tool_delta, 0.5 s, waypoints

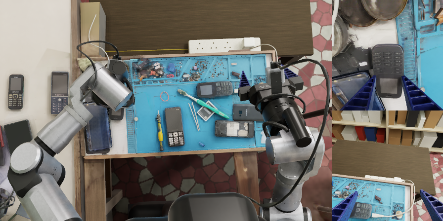R 271 1216 224, -14 59 79, 98 -2 19, 103. L -147 1397 153, 0 100 0, 100 0 -9, 43. Camera 1417, 0 100 9, 100 0 0

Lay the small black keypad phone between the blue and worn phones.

L499500453500500500457
